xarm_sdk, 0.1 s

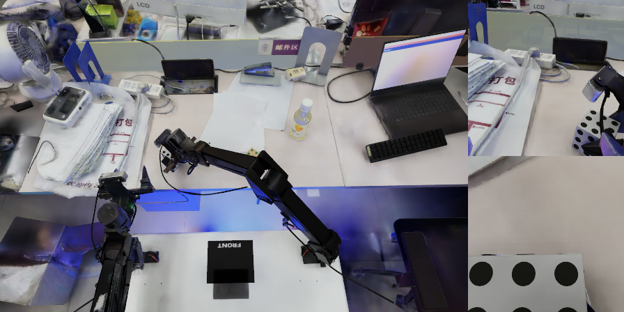R 374 206 26, 40 53 -74, 80 -60 1, 56. L 248 307 158, 100 3 -8, 4 -100 9, 88. Camera -143 -30 951, 48 1 -88, -3 -100 -2
right.set_servo_cartesian([373.9, 206.3, 25.8, 179.6, -42.0, 53.6])
right.set_gripper_position(546)
left.set_servo_cartesian([247.8, 306.6, 158.4, 130.2, -83.3, 51.9])
left.set_gripper_position(850)

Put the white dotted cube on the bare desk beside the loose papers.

right.set_servo_cartesian([372.6, 205.4, 19.1, 179.7, -41.2, 54.0])
right.set_gripper_position(850)
left.set_servo_cartesian([247.8, 306.6, 158.5, 130.2, -83.3, 52.0])
